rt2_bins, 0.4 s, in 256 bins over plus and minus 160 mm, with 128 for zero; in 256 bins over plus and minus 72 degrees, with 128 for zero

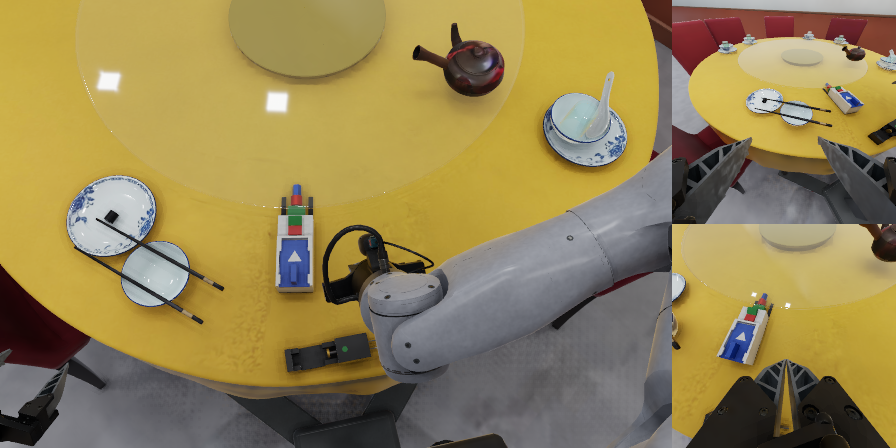R 322 -65 127, 55 3 -83, 5 -100 -1, 0. L 250 389 189, 73 -32 -60, -40 -92 1, 81. Camera 104 19 856, 37 -7 -93, -19 -98 0

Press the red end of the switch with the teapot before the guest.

0 122 199 107 125 140 118 255 128 128 128 128 128 128 1
